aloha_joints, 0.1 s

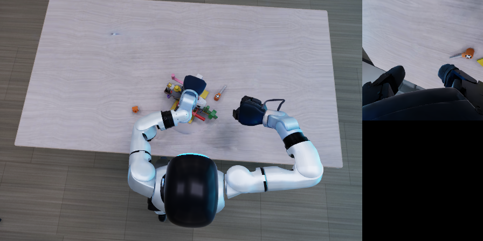R joints -96 -101 99 -12 -72 -28 -43, 279 -230 189, 53 -29 -79, -6 92 -39, 48, tips -20 60 129, -19 118 127, -51 51 54. L joints -72 20 -63 6 43 55 -39, 334 -21 140, -8 4 -100, 87 -49 -9, 11, tips 0 74 124, 2 91 129, 43 43 56. Camera 31 27 996, 23 1 -97, 3 -100 0
[-1.258, 0.353, -1.106, 0.104, 0.752, 0.962, -0.673, 0.12, 0.000, 0.074, 0.124, 0.002, 0.091, 0.129, 0.043, 0.043, 0.056, -1.683, -1.761, 1.720, -0.202, -1.257, -0.488, -0.756, 0.50, -0.020, 0.060, 0.129, -0.019, 0.118, 0.127, -0.051, 0.051, 0.054]

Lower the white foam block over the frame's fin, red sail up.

[-1.248, 0.350, -1.105, 0.115, 0.749, 0.954, -0.663, 0.00, 0.000, 0.074, 0.124, 0.002, 0.092, 0.129, 0.043, 0.043, 0.056, -1.683, -1.761, 1.720, -0.202, -1.257, -0.488, -0.756, 0.57, -0.020, 0.061, 0.129, -0.019, 0.117, 0.127, -0.051, 0.051, 0.053]
